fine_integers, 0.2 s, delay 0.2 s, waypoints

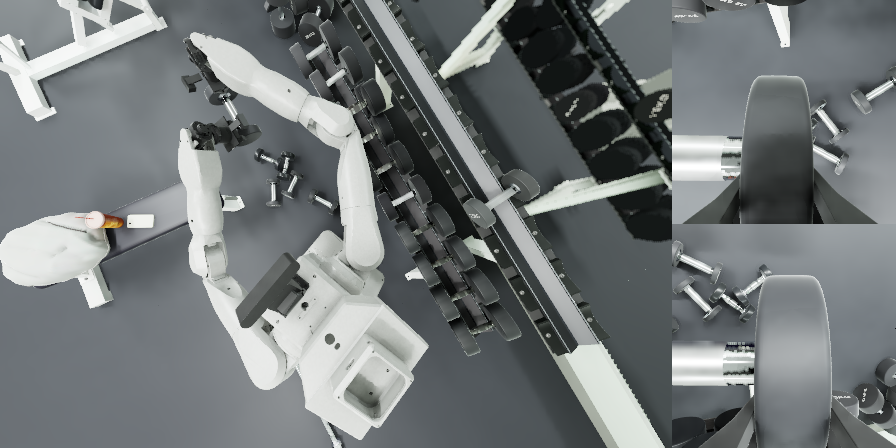R 799 -358 923, 29 0 -96, 90 -34 28, 34. L 643 -278 870, 5 -56 -83, -90 34 -28, 34. Base. Camera 96 -156 1708, 4 -10 -99, -77 -64 4
79861,-35838,92260,24113,16970,3629,3356,64321,-27812,86973,14877,-23347,7494,3369,0,0,0

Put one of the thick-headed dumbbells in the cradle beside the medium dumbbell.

80470,-36876,96241,23991,16074,4387,0,65659,-28105,90759,14739,-23508,8623,0,0,0,-7
